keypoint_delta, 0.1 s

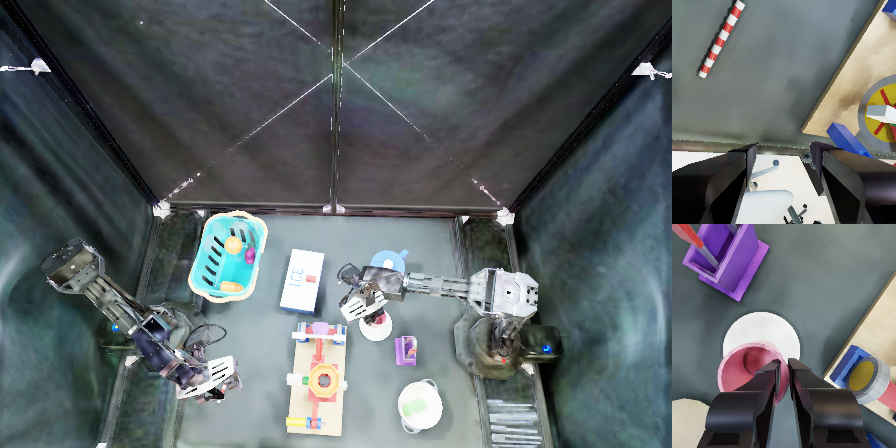R 121 1147 266, 12 96 -25, -87 -2 -50, 4. L -240 1087 78, 38 91 -15, 88 -30 37, 41. Camera 1247, 2 90 44, 100 -2 0

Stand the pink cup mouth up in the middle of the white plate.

R501506501502498496510499500 L493509480473517517477508535
